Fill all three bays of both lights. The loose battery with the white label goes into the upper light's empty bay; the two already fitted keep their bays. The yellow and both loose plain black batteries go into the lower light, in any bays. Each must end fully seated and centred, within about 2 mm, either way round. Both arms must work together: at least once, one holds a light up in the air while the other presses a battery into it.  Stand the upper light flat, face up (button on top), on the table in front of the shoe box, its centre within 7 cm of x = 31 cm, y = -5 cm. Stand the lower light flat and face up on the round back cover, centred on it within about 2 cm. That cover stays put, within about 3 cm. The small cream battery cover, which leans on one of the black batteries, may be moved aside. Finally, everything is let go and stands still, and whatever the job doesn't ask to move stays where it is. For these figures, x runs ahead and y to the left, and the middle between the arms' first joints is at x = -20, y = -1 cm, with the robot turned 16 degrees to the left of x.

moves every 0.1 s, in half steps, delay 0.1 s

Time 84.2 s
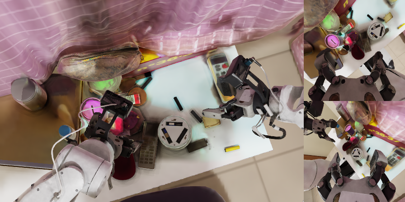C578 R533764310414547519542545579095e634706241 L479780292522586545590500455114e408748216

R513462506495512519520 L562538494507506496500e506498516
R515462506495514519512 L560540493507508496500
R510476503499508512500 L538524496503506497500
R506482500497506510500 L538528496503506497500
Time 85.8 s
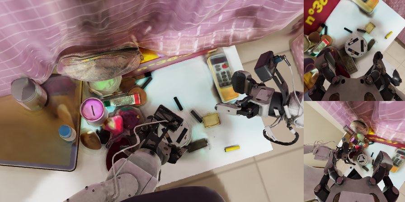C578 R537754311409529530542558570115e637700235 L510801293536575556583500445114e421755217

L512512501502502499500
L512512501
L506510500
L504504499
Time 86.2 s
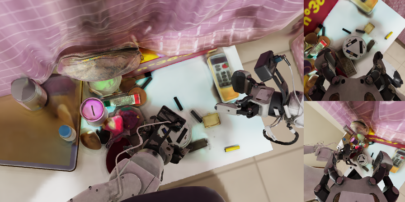C578 R537753311409529530542558570115e637700235 L512803294537574556583500444114e423756217

hold
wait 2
L505520503
L510536511
L510544511
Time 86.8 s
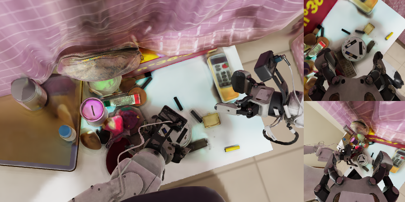C578 R537753311409529530542558570115e637700235 L513805294538574556583501444114e424756217

L510542511
L508534508
L504526507
L503514505500500500460
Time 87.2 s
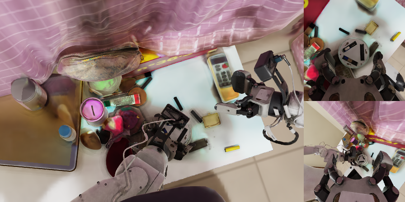C578 R537753311409529530542558570115e637700235 L515813297537574556583501444114e428757217

L502506501500500500460
L501500498500500500460
L501500498500500500460
L500500500500500500460
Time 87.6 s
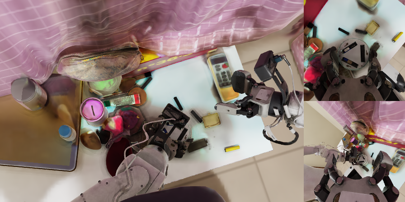C578 R537753311409529530542558570115e637700235 L515814297537574556583501444089e428757217

L500500500500500500460
L500486500501500496490
L500470500502502492490
L502452507506502485490
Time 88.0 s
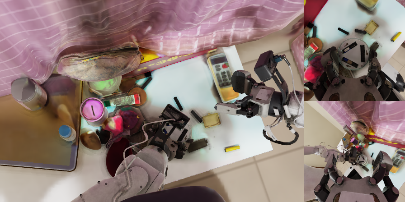C578 R537753311409529530542558570115e637700235 L516811297540573556582499443089e427757217

L503442513508502479490
L506438516510502472490
L506438522513502466490e486506467
L506442522512502464490e490506466
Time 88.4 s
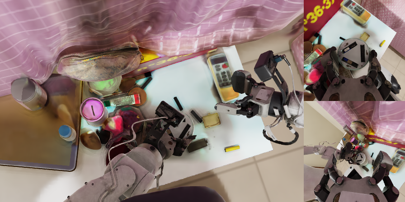C578 R537753311409529530542558570115e637700235 L518799299554559560579487440089e423757213

L504442524510500463490
L504442526512500464490
L504442524514502462490
L504446524512502464490
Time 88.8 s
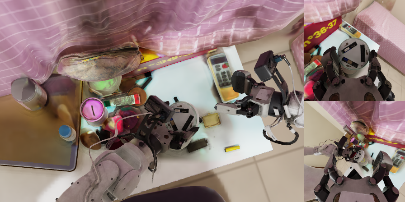C578 R537753311409529530542558570115e637700235 L521787304569536562572471437089e422758209

L504446526511502466490
L505442526514502464490
L504442526512502464490
L504446524512502464490
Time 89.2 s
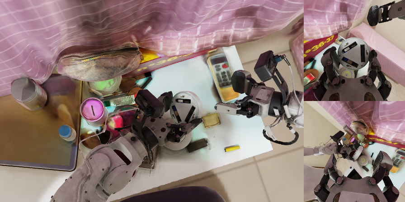C578 R537753311409529530542558570115e637700235 L522775308577511562561459432089e424759208

L505444526512502464490
L504454524510502470490
L503458521509500475490e529508508
L500478515471504461490e533512492
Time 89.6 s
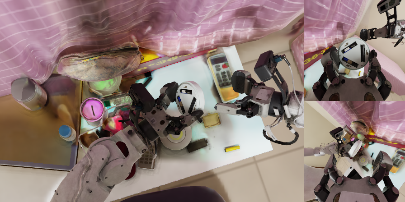C578 R537753311409529530542558570115e637700235 L524765312579488561549452427089e428760209

L498492508434508443490
L495500505425510441490
L495498503425512441490
L495498503425512441490
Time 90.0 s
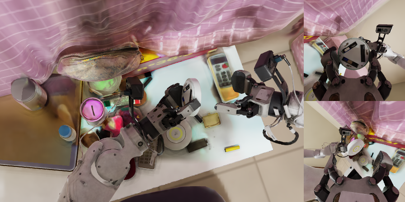C578 R537753311409529530542558570115e637700235 L525764312578487561513408464089e435762207

L497498503425510441490
L497498503425510441490
L497496503425512441490
L495496503425512441490e554508475
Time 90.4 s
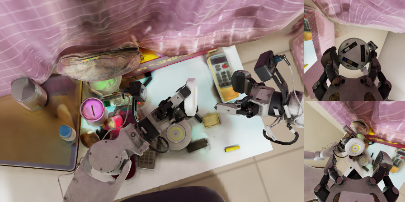C578 R537753311409529530542558570115e637700235 L525764312578488561474405515089e440763203

L495498503425510441490e561506473
L495496505425508439490
L495496505425510441490
L495496505457506466490
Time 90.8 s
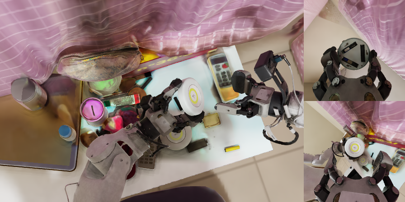C578 R537753311409529530542558570115e637700235 L525764311579489560442456568089e451764199

L493496504492498492490
L495498503
L498498501
L497496503
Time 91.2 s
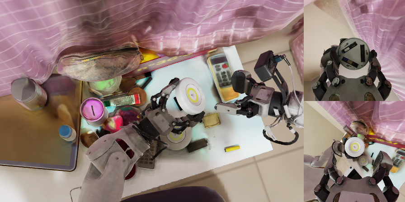C578 R537753311409529530542558570115e637700235 L524764312578488561440460570089e454764198

L497496503
L498496501
hold
hold
hold
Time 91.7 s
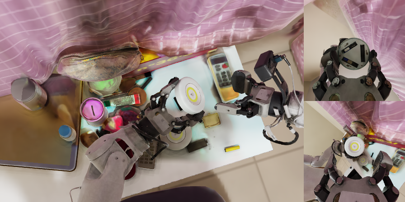C578 R537753311409529530542558570115e636701236 L524763312578488561440460569089e454764198

hold
R480512499
R457524499503502497500
R446528494
R451524489
R461522492502500499500
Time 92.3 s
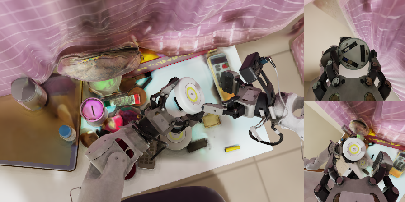C578 R529758312410530532544556570115e635704239 L524763312578488561440460569089e454764198

R475514493
R477510494
R480512499
R482514497
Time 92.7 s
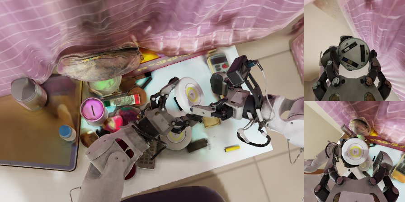C578 R524760312411530533545555571115e634708242 L524763312578488561440460569089e454764198

R488512499
R488512499
R488510499
R488510499
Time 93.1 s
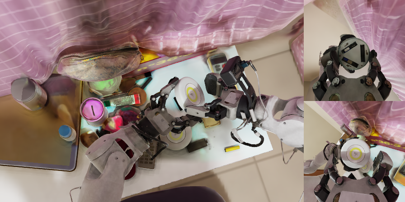C578 R521762312410530533544555571115e633710244 L524763312578488561440460569089e454764198

R490510499
R494508498498500499460
R499506498498500499460
R501502498500500500460
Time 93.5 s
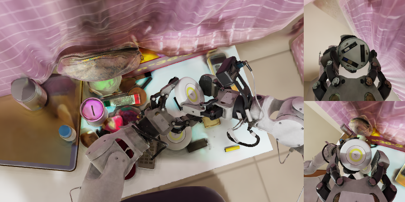C578 R520763312411530533544555571094e632711245 L524763312578488561440460569088e454764198

R501502498500500500460
R501502498500500500460
R501502498500500500460
hold
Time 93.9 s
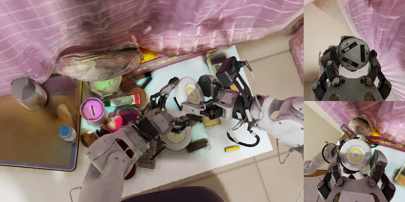C578 R520763312411530533545555571094e632711245 L524763312578488561440460569088e454764198

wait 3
L500500500500500500524
L500500500500500500524
L500500500500500500520
L500502500500500500505
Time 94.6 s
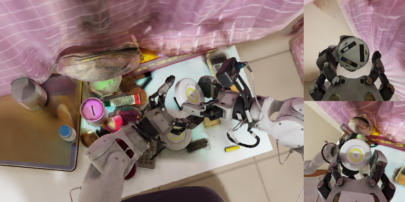C578 R520764312411531533545555570094e632711245 L524763312578488561440460569109e454764198

L500502500
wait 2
L487502493
L477504484
L464508472505504503500
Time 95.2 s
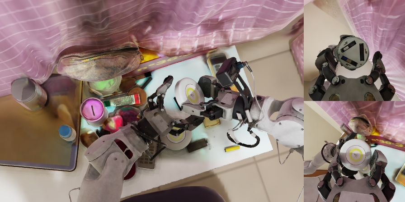C578 R520764312411531533545555570094e632711245 L522763311578488561440460569111e452764196

L456508463513508507500
R501518511500504492490 L454512461517512515500
R503538521500508484490 L457512460523514516500
R501554527502510476490 L469508467525516517500
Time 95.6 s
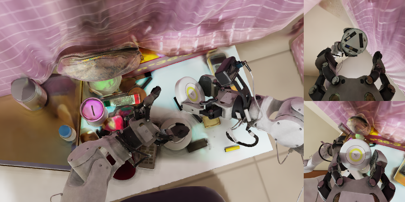C578 R520767314414536535550552569094e631713246 L513765302584487553449447568111e443764194

R502564532503512472490 L482510473524516519500
R501544521501508482490 L492506483517510513500
R501544521501508482490 L497508487515512512500
R504558530503510474490 L502508484521516516500
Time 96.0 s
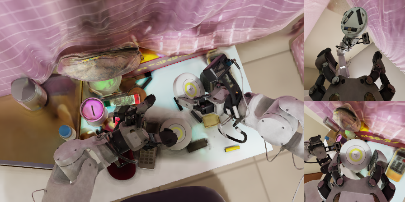C578 R521777319423548542562543566094e629716249 L511766299589488544459435564111e434763196

R501548521501508482490 L498508491517512513500
R500546523501508482490 L501508490517512513500
R504560530501512473490 L502510486523514516500
R500546523501508482490 L501506490517512513500
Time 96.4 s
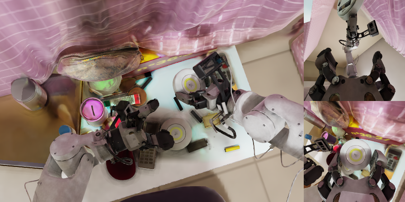C578 R522787325435559548573530561094e625721253 L511767296594492534472422557111e429762201

R500546523501508482490 L499506489517512513500
R506560533501512473490 L500508485523514516500
R501548521501508480490e468534518 L499508489517510513500
R499546520501508480490e466534518 L501506490517512513500
